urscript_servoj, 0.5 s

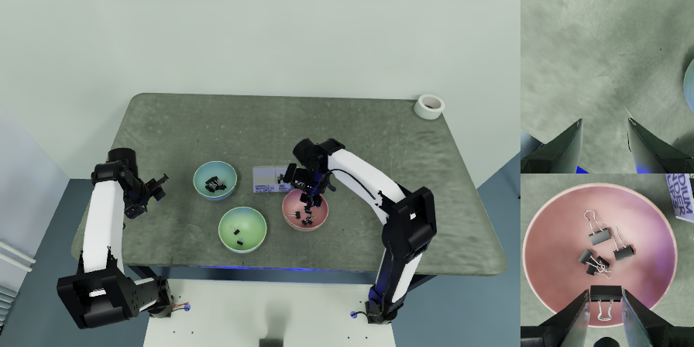R joints 33 104 87 -72 1 -38, 294 -121 113, 0 0 -100, 94 -33 0, 24. L joints 13 69 64 -69 4 -29, 238 345 163, 24 0 -97, 65 -74 16, 35. Camera -162 34 922, 56 0 -83, 2 -100 1
servoj([0.5785, 1.8084, 1.5265, -1.2520, 0.0102, -0.6639]) # right
rq_move(186) # right
servoj([0.2314, 1.2077, 1.1154, -1.2121, 0.0641, -0.5058]) # left
rq_move(154) # left

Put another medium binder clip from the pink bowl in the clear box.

servoj([0.5900, 2.0919, 1.9401, -1.3728, 0.0092, -0.8146]) # right
rq_move(255) # right
rq_move(156) # left
